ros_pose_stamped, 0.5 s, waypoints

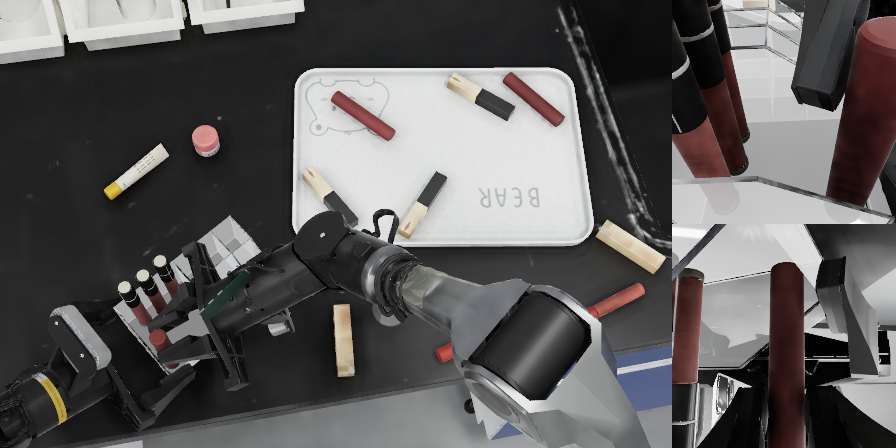R 291 142 86, -13 87 -48, -98 -18 -6, 17. L 312 167 27, 47 -78 -41, -85 -52 1, 93. Camera 0 8 968, 41 -7 -91, -17 -99 0
right_pose: {position: {x: 0.2905, y: 0.1423, z: 0.0865}, orientation: {x: -0.673, y: 0.538, z: 0.373, w: 0.344}}
right_gripper: {position: 0.0168}
left_pose: {position: {x: 0.3123, y: 0.1670, z: 0.0268}, orientation: {x: 0.735, y: -0.408, z: 0.471, w: 0.267}}
left_gripper: {position: 0.0931}

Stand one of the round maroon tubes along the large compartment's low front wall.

right_pose: {position: {x: 0.2874, y: 0.1406, z: 0.0824}, orientation: {x: -0.676, y: 0.539, z: 0.370, w: 0.339}}
right_gripper: {position: 0.0024}
left_pose: {position: {x: 0.3123, y: 0.1669, z: 0.0269}, orientation: {x: 0.735, y: -0.407, z: 0.471, w: 0.267}}
left_gripper: {position: 0.0829}
